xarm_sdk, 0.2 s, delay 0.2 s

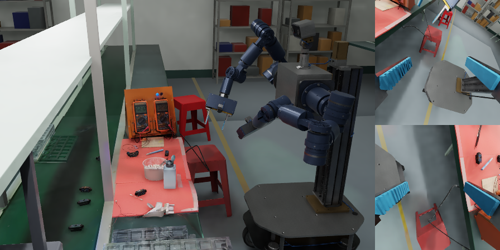R 484 -138 129, 33 33 -89, 94 -18 28, 92. L 365 152 195, 2 -81 -58, -90 -27 35, 91. Base. Camera 794 1801 844, -8 -94 -34, -100 8 0
right.set_servo_cartesian([483.7, -137.6, 128.6, 162.5, -21.6, 85.6])
right.set_gripper_position(846)
left.set_servo_cartesian([365.1, 152.3, 194.9, 148.7, -47.2, -49.2])
left.set_gripper_position(844)
base.move(0.0, 0.0, 0.0)

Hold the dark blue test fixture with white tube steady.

right.set_servo_cartesian([483.6, -137.7, 128.5, 162.6, -21.6, 85.6])
left.set_servo_cartesian([365.3, 152.4, 195.0, 148.8, -47.3, -49.2])
left.set_gripper_position(845)
base.move(19.9, -0.2, 0.0)
